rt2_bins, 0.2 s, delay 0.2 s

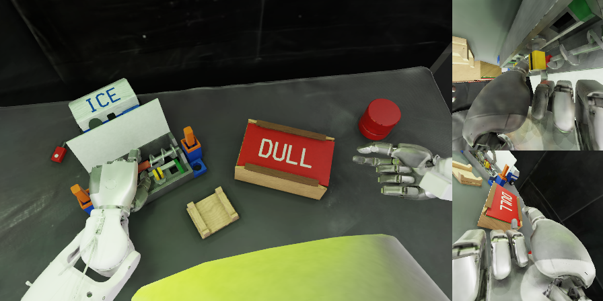R 432 -272 133, 42 91 -4, 8 1 100, 26, tips -47 -76 198, -44 -110 198, -25 -78 96, -5 -80 91, 14 -87 81. L 512 180 54, 58 -15 -80, 80 27 54, 21, tips -45 79 195, -44 108 194, -26 76 99, -5 79 94, 13 84 83. Camera 167 43 784, 44 -7 -90, -16 -99 0

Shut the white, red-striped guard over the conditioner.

0 128 128 128 128 128 128 182 128 128 128 128 128 128 128 128 128 128 128 128 128 128 128 124 130 141 128 128 128 191 128 128 128 128 128 128 128 128 128 128 128 128 128 128 128
